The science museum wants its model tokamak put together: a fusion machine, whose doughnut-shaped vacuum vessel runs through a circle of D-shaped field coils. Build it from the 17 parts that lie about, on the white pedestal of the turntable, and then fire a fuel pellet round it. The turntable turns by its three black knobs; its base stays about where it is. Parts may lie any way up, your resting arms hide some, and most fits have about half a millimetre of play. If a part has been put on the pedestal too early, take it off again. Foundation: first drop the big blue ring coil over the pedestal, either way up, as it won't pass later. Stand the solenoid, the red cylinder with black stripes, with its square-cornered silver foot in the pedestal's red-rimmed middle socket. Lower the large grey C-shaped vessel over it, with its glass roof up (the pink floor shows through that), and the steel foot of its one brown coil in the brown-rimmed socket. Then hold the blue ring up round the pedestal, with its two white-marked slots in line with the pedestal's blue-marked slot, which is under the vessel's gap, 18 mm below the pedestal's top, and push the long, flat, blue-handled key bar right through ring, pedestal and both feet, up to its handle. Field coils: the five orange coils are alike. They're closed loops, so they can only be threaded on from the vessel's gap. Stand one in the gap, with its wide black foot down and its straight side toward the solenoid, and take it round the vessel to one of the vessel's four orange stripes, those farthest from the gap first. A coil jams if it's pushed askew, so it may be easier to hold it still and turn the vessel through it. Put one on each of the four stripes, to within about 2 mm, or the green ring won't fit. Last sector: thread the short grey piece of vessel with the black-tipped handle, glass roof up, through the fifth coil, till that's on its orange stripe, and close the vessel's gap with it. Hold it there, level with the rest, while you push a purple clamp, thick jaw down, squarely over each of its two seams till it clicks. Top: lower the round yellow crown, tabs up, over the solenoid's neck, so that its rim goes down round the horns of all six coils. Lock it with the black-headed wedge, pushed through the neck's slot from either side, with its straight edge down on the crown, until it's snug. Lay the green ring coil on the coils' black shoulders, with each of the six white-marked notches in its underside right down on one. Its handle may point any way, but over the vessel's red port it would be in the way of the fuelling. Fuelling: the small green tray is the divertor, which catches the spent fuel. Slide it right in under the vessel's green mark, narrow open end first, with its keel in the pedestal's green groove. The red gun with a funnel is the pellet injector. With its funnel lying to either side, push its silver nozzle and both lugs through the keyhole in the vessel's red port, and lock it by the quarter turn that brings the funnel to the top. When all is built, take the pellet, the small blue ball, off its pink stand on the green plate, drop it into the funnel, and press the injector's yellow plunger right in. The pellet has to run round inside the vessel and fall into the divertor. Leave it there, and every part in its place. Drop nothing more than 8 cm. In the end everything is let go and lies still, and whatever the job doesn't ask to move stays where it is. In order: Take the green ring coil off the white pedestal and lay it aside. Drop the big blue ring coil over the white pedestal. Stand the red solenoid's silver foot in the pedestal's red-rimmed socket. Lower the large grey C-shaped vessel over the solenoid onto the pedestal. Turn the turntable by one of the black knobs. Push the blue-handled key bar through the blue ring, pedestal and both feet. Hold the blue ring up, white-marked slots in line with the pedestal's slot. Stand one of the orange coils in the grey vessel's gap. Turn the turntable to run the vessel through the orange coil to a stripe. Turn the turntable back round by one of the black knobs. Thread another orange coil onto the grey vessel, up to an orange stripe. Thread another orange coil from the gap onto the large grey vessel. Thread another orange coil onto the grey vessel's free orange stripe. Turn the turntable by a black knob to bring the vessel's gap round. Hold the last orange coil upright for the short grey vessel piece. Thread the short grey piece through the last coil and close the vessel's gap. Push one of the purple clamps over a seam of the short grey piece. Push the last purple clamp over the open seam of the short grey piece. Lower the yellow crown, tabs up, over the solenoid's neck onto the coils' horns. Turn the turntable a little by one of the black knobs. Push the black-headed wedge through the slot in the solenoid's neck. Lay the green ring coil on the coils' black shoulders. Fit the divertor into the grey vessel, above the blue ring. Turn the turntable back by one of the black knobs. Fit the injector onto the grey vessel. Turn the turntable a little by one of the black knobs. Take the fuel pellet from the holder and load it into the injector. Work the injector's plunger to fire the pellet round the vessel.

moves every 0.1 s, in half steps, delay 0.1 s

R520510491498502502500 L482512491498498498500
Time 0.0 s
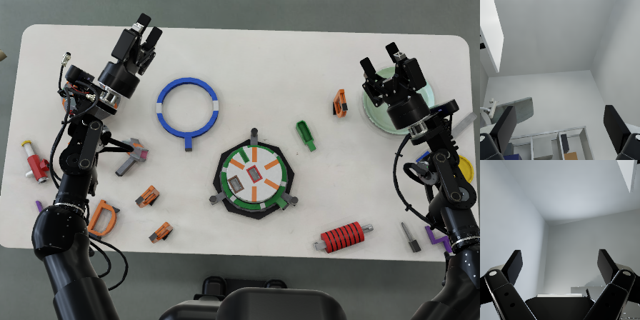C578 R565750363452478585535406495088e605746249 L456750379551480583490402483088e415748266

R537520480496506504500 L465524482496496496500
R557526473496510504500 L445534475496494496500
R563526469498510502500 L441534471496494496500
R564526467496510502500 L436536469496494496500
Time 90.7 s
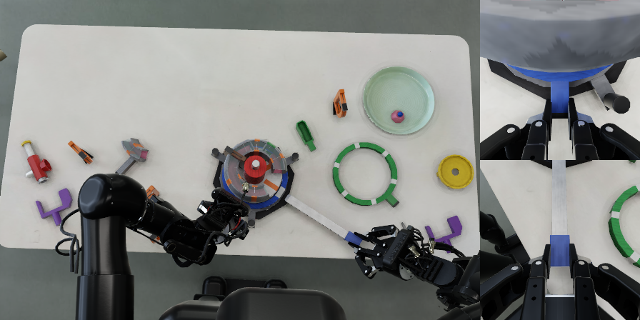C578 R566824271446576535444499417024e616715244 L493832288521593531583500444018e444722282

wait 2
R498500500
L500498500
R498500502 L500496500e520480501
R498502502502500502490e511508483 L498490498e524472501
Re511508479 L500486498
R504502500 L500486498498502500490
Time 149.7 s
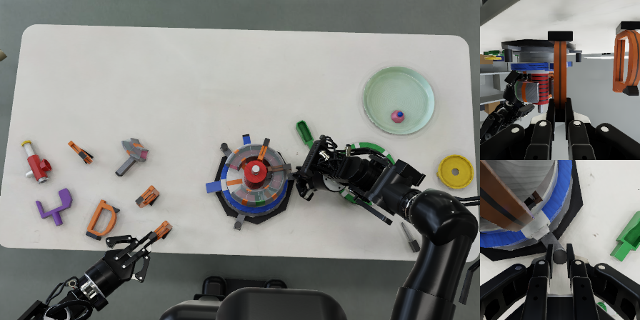C578 R534831315460589520454500411018e583723272 L448815274571525566432500573012e390747201

R497500518500498500500
R495500520
R493500522
R495500518
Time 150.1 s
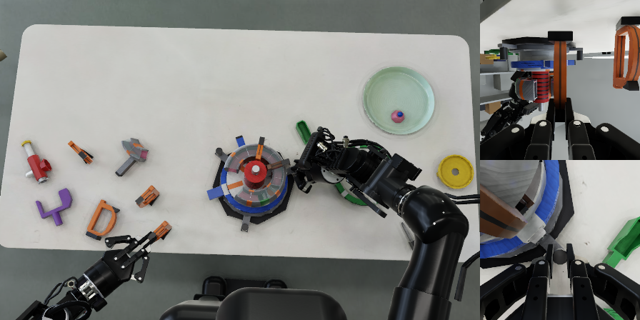C578 R533831319459589520455499411018e580725272 L447814274571526565432500574012e390746201

R495500516
R495500516
R495500516500498500500
R497500512
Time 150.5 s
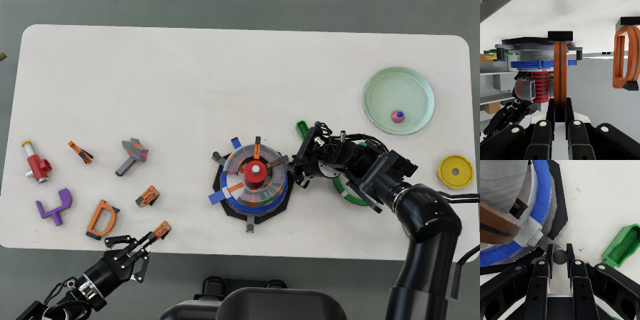C578 R531831321459589519456499410018e578726273 L447814274571526566432500574012e390746201

R500500508
hold
hold
hold
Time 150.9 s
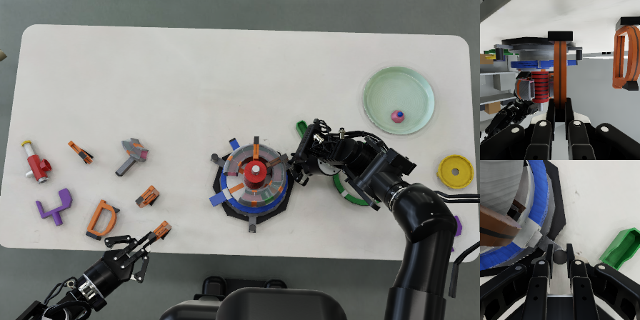C578 R531831322459589519456499410018e577727273 L447814274571526566432500574012e389745201

L506478506
L512458509500500498490
L537438520500504496490
L560430531498506496490
L578426534500508496490
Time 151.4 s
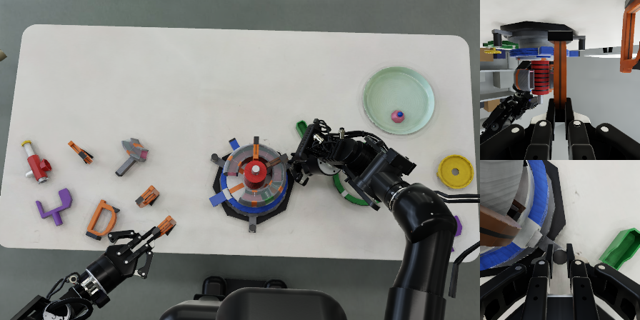C578 R531831322459589519456499410018e577727273 L453806277572526565433502574012e388741202

L584430532502510496490
L579446528504508498490
L569458527504506502490
L567466525502506502490
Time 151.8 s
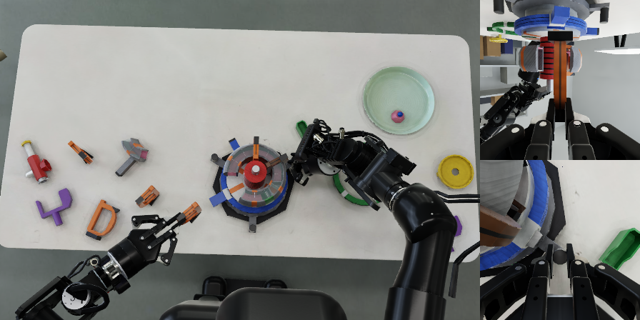C578 R531831322459589519456499410018e577727273 L470794283575526560437503578012e387743206

L565484529504506500490
L564504535
L558512537
L539506526502500500490
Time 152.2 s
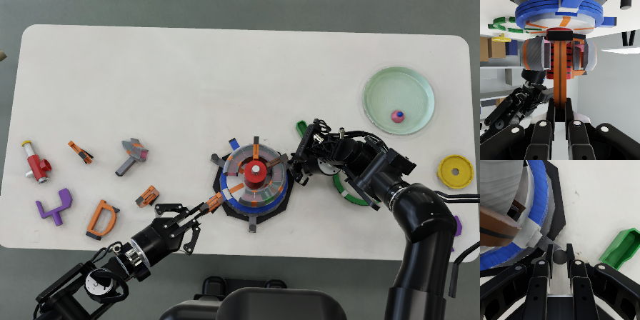C578 R531831322459589519456499410018e577727273 L480793288577526559439501579012e390751210

L529508521
L527516521
L525514521
L521510517
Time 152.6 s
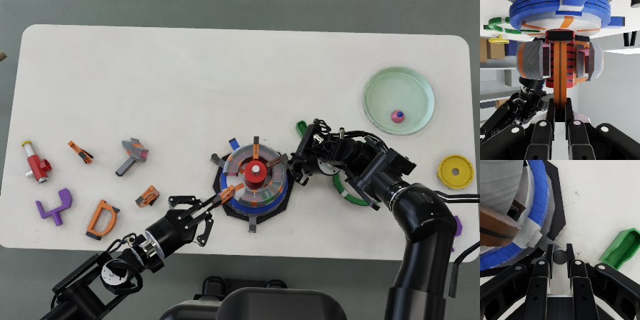C578 R531831322459589519456499410018e577727273 L487796293577526559439501579012e395759214

L517510513
L514510509
L512508509
L512506509
